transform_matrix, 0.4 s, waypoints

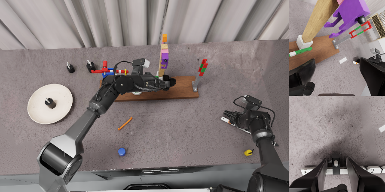R 287 -403 17, 29 -19 -94, -53 -85 1, 37. L 394 -71 180, 35 -72 -60, -41 -69 60, 89. Camera 2 9 852, 45 -1 -89, -3 -100 0
right matrix: 0.798 -0.526 0.294 0.287 -0.490 -0.851 -0.190 -0.403 0.350 0.008 -0.937 0.017; gripper: 0.037
left matrix: 0.842 -0.406 0.355 0.394 -0.030 -0.692 -0.721 -0.071 0.538 0.597 -0.595 0.180; gripper: 0.089

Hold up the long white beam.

right matrix: 0.788 -0.528 0.315 0.291 -0.493 -0.849 -0.190 -0.403 0.368 -0.005 -0.930 0.020; gripper: 0.038
left matrix: 0.842 -0.406 0.356 0.394 -0.029 -0.692 -0.721 -0.071 0.539 0.597 -0.594 0.180; gripper: 0.090
